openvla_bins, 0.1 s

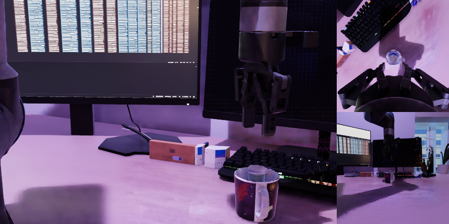R 155 19 709, 0 98 21, 35 19 -92, 54. Camera 337, 0 -98 -21

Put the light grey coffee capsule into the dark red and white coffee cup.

done
